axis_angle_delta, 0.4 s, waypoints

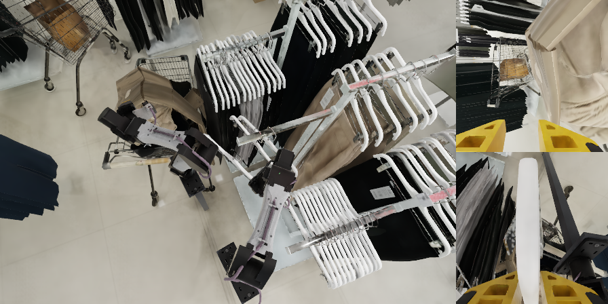R 211 16 1224, -13 32 -94, -96 -28 3, 12. L -78 522 1249, 23 85 -48, 5 -50 -86, 23. Camera 11 -132 2122, 17 32 -93, 88 -48 0

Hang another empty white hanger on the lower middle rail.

right position: 6.6 1.6 -1.1; rotation: -0.26 -0.21 -0.94 3.5; gripper: 0.0
left position: 0.0 0.0 0.0; rotation: 0.57 0.13 -0.81 0.1; gripper: 2.4
